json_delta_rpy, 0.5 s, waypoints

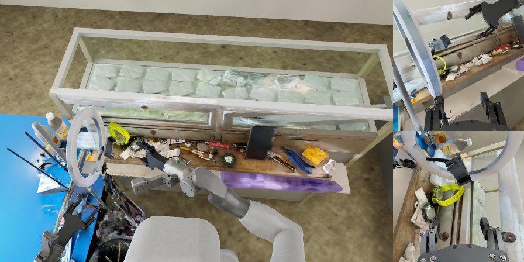R 423 189 180, 51 78 -37, 44 14 89, 66. L 241 369 95, 88 -48 3, -47 -87 -14, 61. Camera 16 -32 1115, 47 3 -88, 6 -100 0

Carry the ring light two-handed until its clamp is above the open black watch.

{"right": {"position": {"x": -3.8, "y": 96.2, "z": -7.9}, "rotation": {"roll": -11.3, "pitch": -15.1, "yaw": 19.0}, "grip": 0.90}, "left": {"position": {"x": 20.4, "y": 49.7, "z": 18.5}, "rotation": {"roll": 2.1, "pitch": -4.3, "yaw": -8.4}, "grip": 0.83}}
